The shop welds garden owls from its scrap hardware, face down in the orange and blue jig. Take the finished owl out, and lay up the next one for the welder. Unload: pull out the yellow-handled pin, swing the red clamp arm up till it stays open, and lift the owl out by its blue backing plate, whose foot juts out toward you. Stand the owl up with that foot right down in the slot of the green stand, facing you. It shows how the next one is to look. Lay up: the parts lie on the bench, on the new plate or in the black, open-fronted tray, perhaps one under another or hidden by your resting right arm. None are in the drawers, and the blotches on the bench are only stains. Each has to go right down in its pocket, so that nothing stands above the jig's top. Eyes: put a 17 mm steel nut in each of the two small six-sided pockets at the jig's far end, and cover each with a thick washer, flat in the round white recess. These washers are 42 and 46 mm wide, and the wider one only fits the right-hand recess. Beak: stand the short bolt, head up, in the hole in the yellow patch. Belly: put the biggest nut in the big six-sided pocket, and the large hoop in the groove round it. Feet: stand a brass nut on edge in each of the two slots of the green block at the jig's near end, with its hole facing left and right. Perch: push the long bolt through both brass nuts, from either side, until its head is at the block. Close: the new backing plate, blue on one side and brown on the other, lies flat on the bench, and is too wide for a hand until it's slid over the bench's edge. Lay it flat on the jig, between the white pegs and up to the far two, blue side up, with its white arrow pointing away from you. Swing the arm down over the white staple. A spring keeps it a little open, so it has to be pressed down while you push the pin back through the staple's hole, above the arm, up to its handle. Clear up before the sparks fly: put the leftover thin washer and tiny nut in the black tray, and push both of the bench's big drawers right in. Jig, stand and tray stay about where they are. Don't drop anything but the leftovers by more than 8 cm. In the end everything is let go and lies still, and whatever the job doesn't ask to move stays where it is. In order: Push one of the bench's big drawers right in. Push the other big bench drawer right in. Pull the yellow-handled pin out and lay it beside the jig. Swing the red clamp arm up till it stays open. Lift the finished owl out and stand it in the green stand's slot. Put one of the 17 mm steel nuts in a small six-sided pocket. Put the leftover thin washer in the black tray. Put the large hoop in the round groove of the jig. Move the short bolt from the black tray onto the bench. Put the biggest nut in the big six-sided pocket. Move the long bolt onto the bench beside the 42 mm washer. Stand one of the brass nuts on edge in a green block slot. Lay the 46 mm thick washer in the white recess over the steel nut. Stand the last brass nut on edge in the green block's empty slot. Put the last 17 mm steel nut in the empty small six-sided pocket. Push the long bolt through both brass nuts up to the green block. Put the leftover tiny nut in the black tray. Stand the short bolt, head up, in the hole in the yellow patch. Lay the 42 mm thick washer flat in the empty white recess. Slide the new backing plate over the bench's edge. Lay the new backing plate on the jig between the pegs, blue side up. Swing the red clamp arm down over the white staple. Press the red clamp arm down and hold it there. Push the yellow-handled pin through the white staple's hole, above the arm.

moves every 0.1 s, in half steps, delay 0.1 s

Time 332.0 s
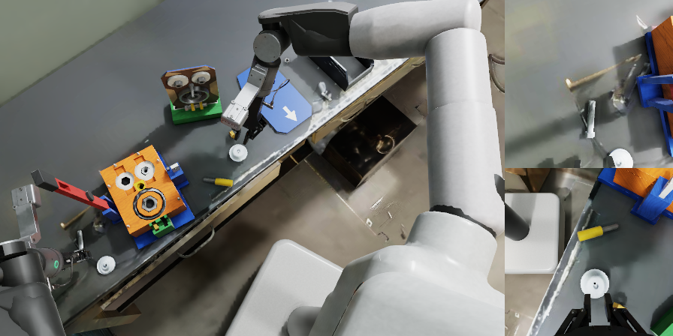C572 R492725343474586457413499550016e576631350 L402728271495599512594500535033e448641198

hold
hold
hold
hold
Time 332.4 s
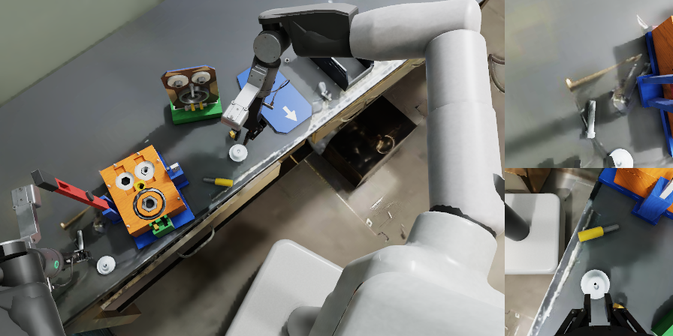C572 R492726343474586457413499550016e577632350 L402728271495599512594501535033e448641198

hold
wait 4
R500500500500500500540
R500500500500500500540
R500500500500500500531
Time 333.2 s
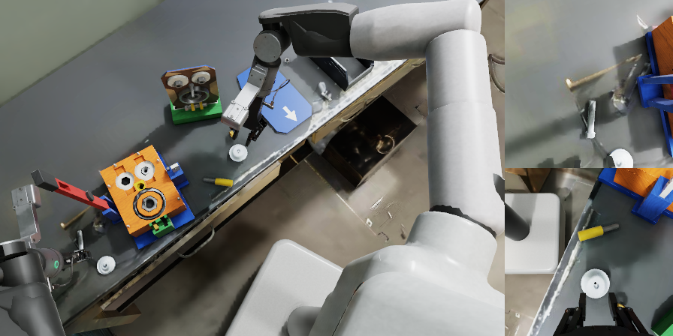C572 R492726343474586457413499550047e577632350 L402728271495599512594501535033e448641198

R500500500500500500513
hold
hold
hold
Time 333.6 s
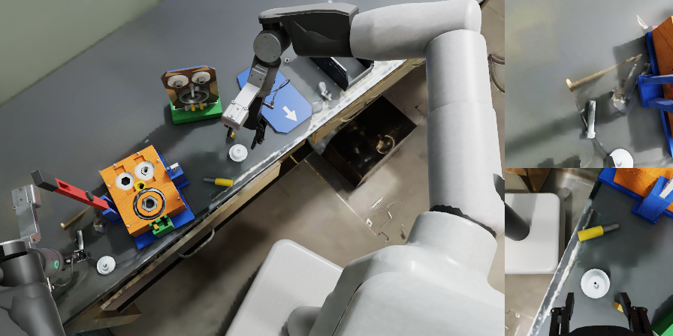C572 R492726343474586457413499550059e576632350 L402728271495599512594501535033e448641198

hold
R494518491
R490536481
R490542476
R492540477
R493534482
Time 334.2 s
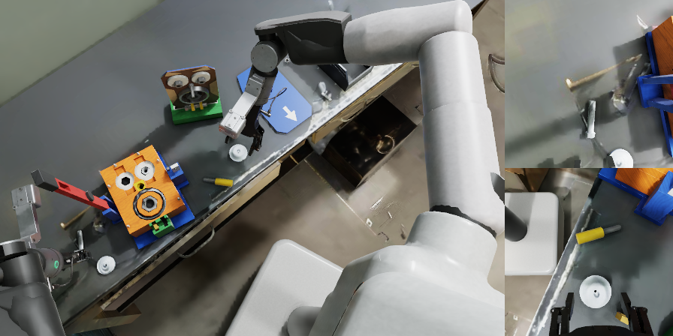C572 R490733340474587457414499550059e574634350 L402728271495599512594501535033e448641198

R495528483
R496516490
R499506496
hold
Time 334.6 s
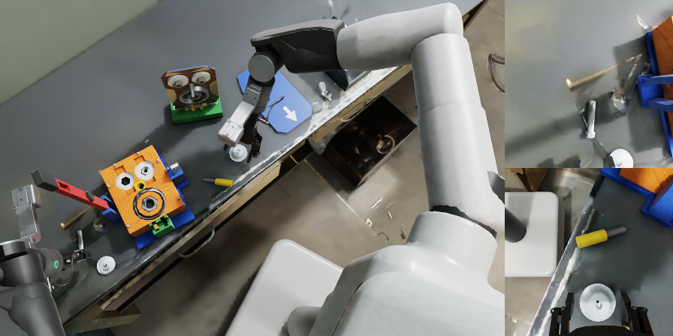C572 R490736339475587457414500550059e572635350 L402728271495599512594501535033e448641198

hold
R499500499500500500460
R499500499500500500460
R499500499500500500460
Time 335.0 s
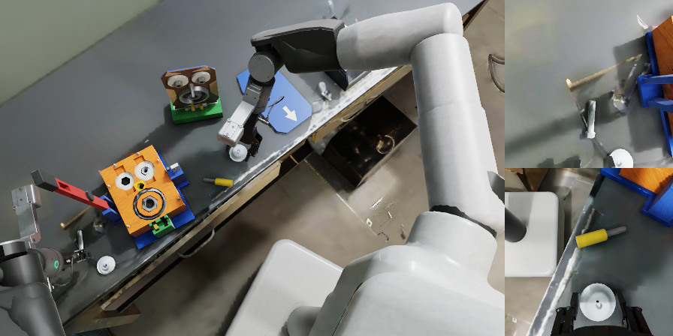C572 R490736339475587457413500550045e572635350 L402728271495599512594501535033e448641198

R499500499500500500460
R499500499500500500460
R500500500500500500460
hold
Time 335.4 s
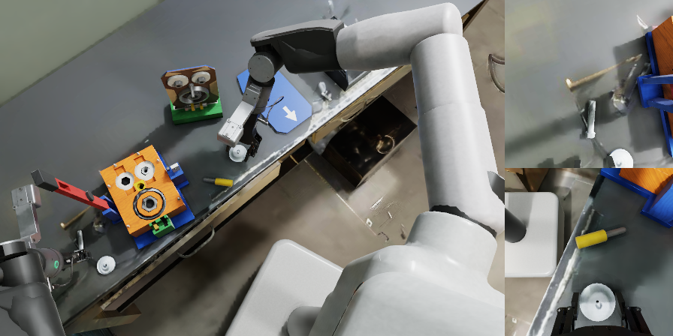C572 R490736338475587457414500550045e572635350 L402728271495599512594501535033e448641198

hold
R500480500
R500462500
R489434497503506500490
R479418496506512500490
R446406485508518503490
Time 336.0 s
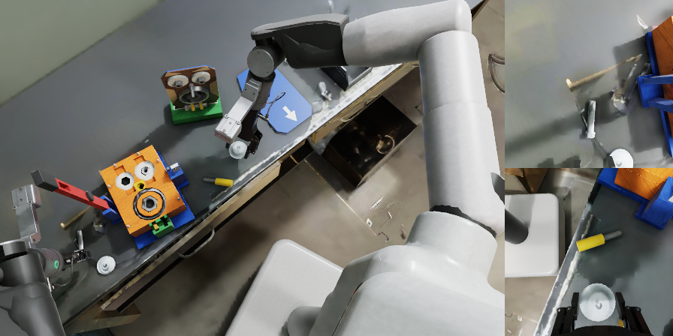C572 R489726338474588460416500555045e574632350 L402728271495599512594501535033e448641198

R424406479508524503490
R399416468507526501490e462500501
R384430462506526500490e435508499
R373456453500524503490
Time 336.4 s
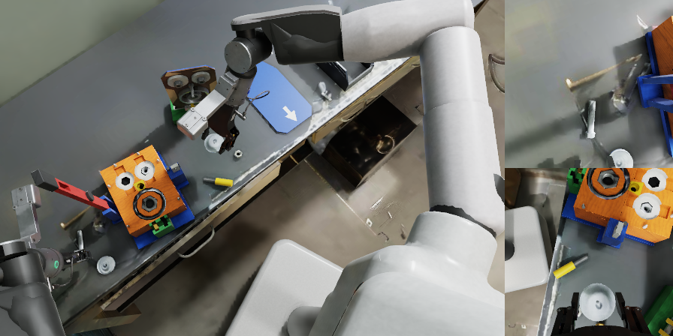C572 R470710333468590471430498571045e568630350 L402728271495599512594501535033e448641198

R370476459497522503490
R375500463494520503490
R376514465493520504490
R403532472493520504490e425552472
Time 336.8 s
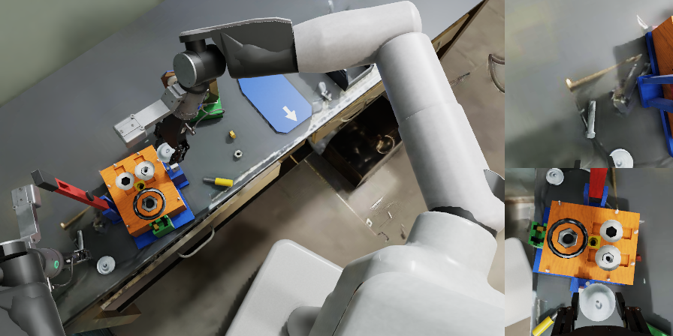C572 R444708327461588474442498582045e551634347 L402728271495599512594501535033e448641198

R424538476496516504490e445556472
R458550483494512503490
R478554488496508501490
R494550497
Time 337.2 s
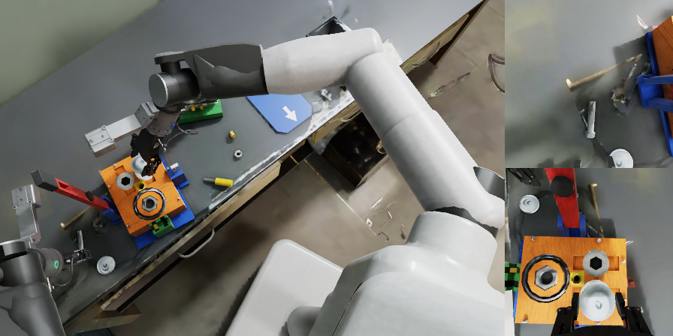C572 R434717324457587476450499587045e541642343 L402728271495599512594501535033e448641198

R499542496
R499522499
R500508500
hold
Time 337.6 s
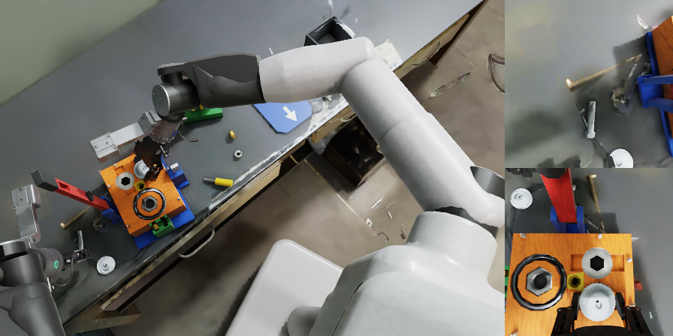C572 R434722323457587476451500587045e540645342 L402728271495599512594501535033e448641198

hold
R500500503499498501490
R500502503
R503506503
R503508500
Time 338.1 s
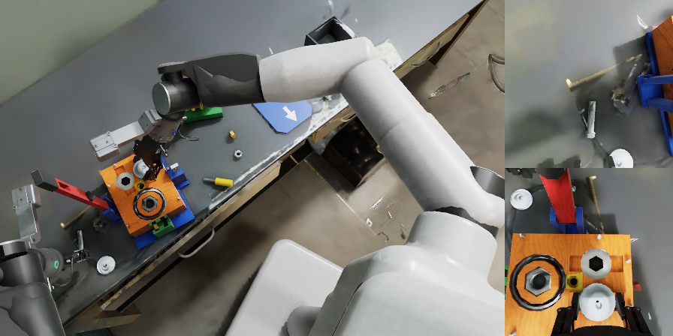C572 R434722324456586475450500587045e540645341 L402728271495599512594501535033e448641198

R503510500
R501508501
R501506501
R500504500
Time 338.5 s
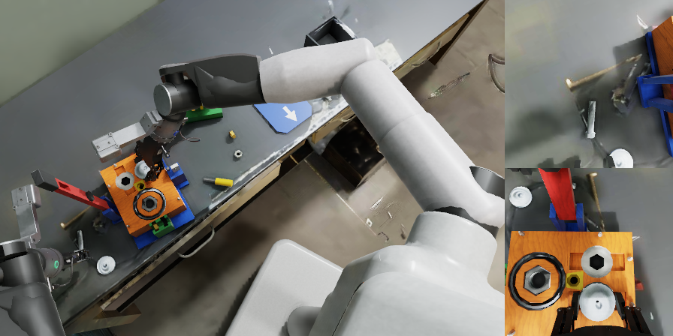C572 R434724324456587475450500587045e540646341 L402728271495599512594501535033e448641198

R500504500
hold
hold
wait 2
R500500500499500501514
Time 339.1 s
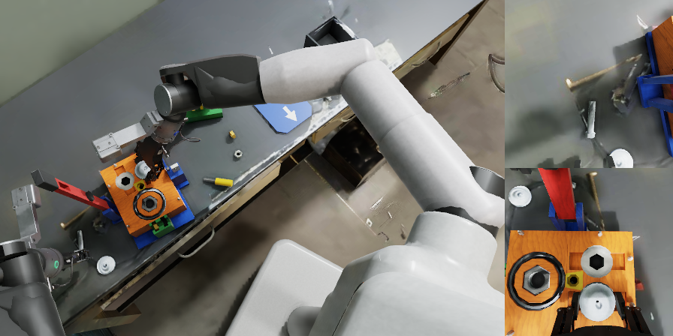C572 R434724324456586475450500587045e540646341 L402728271495599512594501535033e448641198

R500500500499500501509
R500500500500500500507
hold
hold
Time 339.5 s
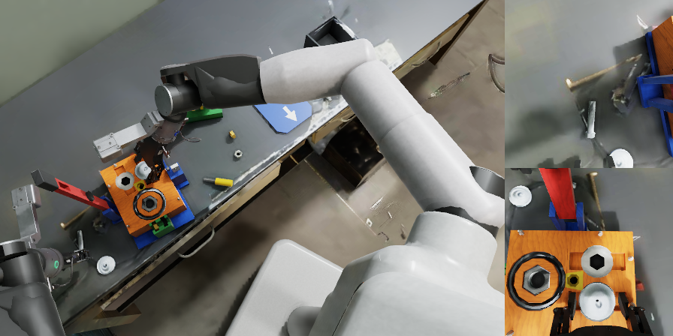C572 R434724324456586475450500587053e541645342 L402728271495599512594501535033e448641198

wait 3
R500482500
R500464500
R503434500501488499500
R507418501504476496500
R517418514511458494500
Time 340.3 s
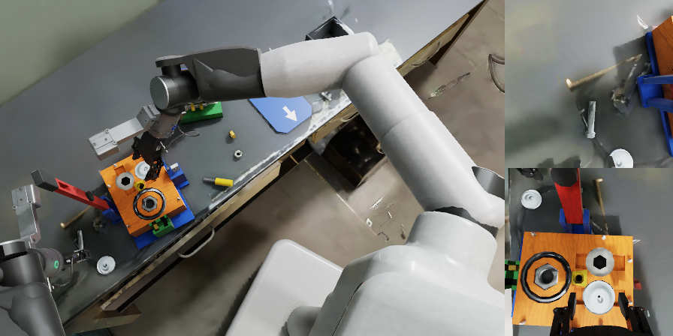C572 R435714323461588472443501582053e540640342 L402728271495599512594501535033e448641198

R529430522516446493500
R546450533520442492500e489452497
R555464536523442492500
R567484540524444493500
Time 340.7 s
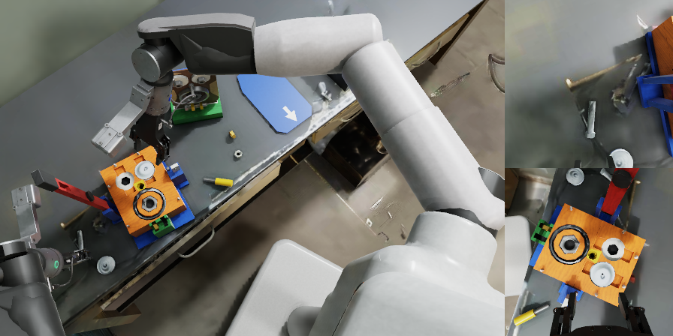C572 R445703328479593471414496550053e539630343 L402728271495599512594501535033e448641198

R576494543526442495500
R589512548527442496500
R591524551527442499500
R596542552524442499500
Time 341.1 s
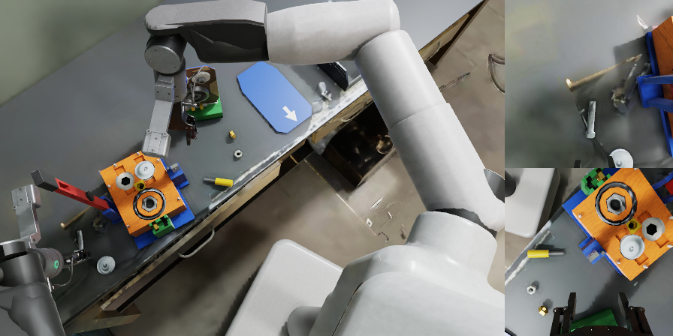C572 R461705338490598484401491508053e545626345 L402728271495599512594501535033e448641198

R594552551521442499500
R587564546517442497500e548494512
R579568543516442496500e537496509
R565562538513450496500
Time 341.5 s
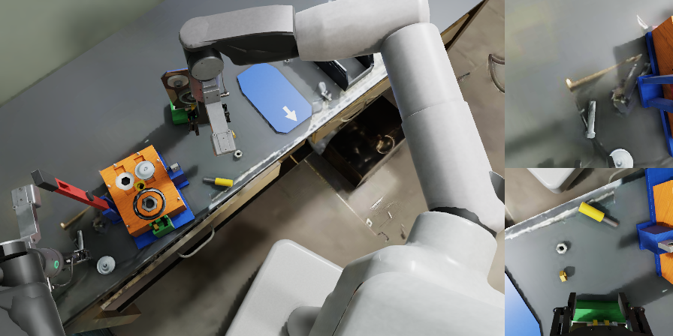C572 R478717348495600496407494463053e555625348 L402728271495599512594501535033e448641198

R552554527509458494500
R539542517504470493500
R528532509501480496500
R514516506501492499500
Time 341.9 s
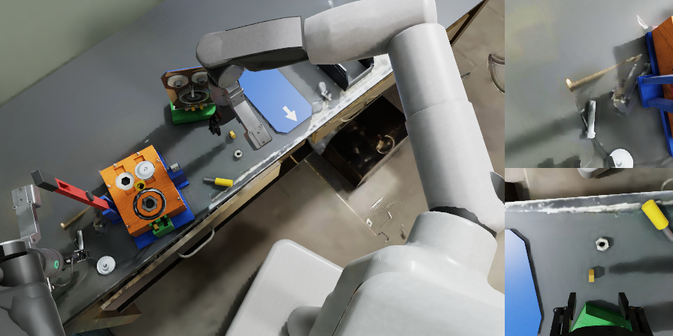C572 R485725353498600500419498442053e558626349 L402728271495599512594501535033e448641198

R510508502
R504502499
R504502499
R504502499
R504502499
R503502500
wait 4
R500500500500500500468
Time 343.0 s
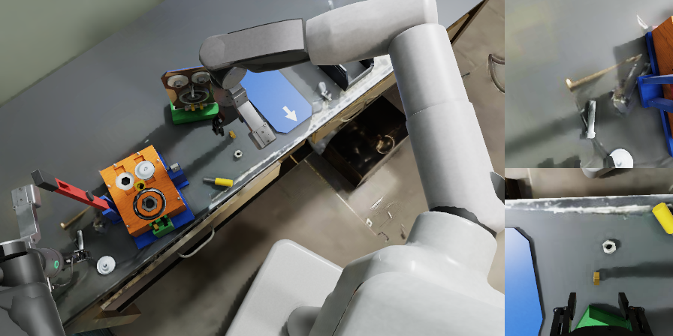C572 R486726353499600500419499441053e558627349 L402728271495599512594501535033e448641198

R500500500500500500468
R500500500500500500479
R500500500500500500495
hold
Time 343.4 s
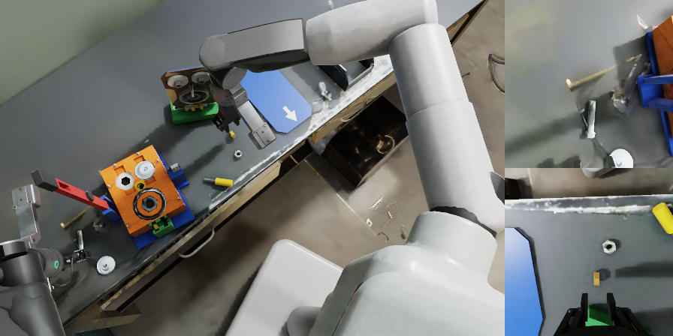C572 R486726353499600500419499441023e558627349 L402728271495599512594501535033e448641198

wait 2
R501520499500498500500
R500538497
R501544496499498499500
R500542497
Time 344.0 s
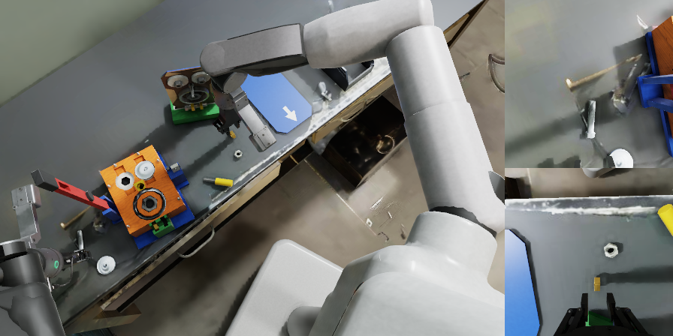C572 R486731353499600500420499441023e557629349 L402728271495599512594501535033e448641198

R500534500500498500500
R501528499
R499516499
R499506499
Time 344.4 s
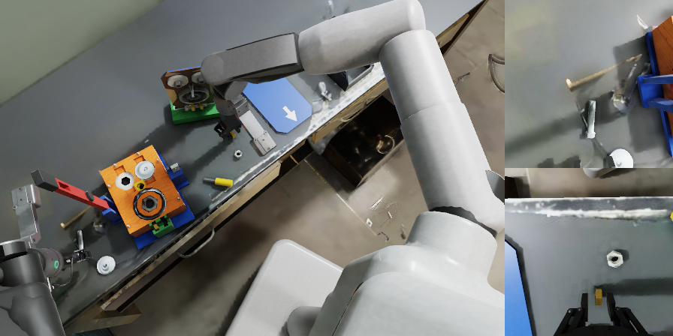C572 R486737352499600500420499440023e555631348 L402728271495599512594501535033e448641198

hold
hold
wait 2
R497500500500500500477
R499500501500500500477
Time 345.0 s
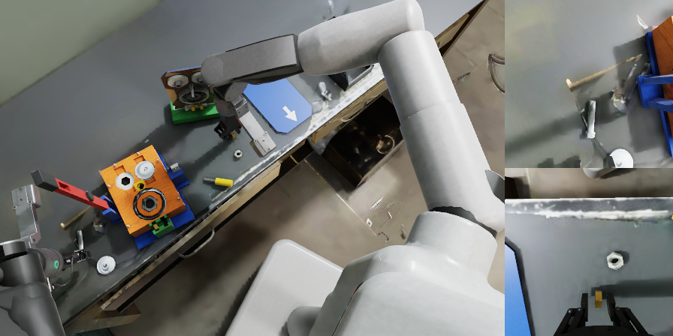C572 R486737352499600500420499440012e555631348 L402728271495599512594501535033e448641198

R500500500500500500488
R500500500500500500494
R500500500500500500494
R500500500500500500494
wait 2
R500480500
R500462500
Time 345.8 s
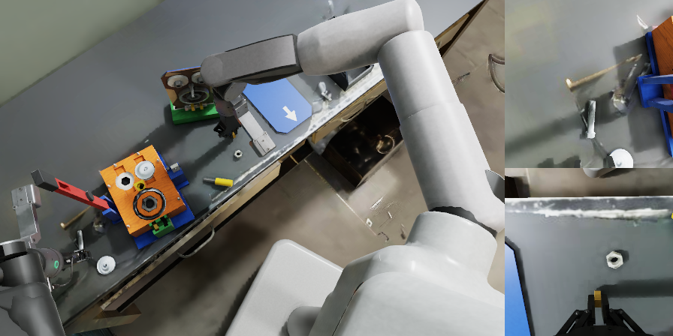C572 R486736352500600500420499440007e555630348 L402728271495599512594501535033e448641198

R493440493504498501494
R489428483507498501494
R472420454513498504494
R461418432517498506494
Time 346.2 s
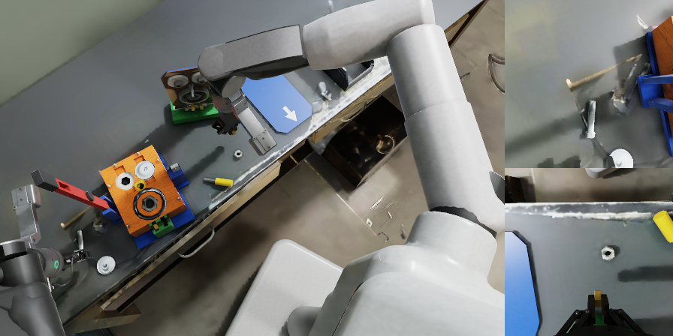C572 R485723349499600505420503441007e556626348 L402728271495599512594501535033e448641198

R449426402518496507494
R439436392520496509494
R434454383520496512494
R428466383518498513494
